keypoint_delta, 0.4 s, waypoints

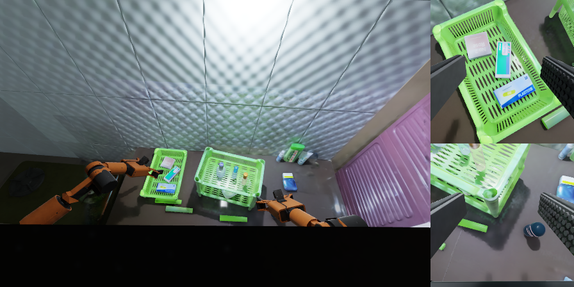R 209 722 260, -11 82 56, 98 -1 21, 71. L -283 803 434, 32 83 46, 83 0 -56, 72. Base. Camera 989, 0 81 59, 100 0 0

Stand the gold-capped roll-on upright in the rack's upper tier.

R504499493495500499504501500 L500500500504500498496500503 B500500500
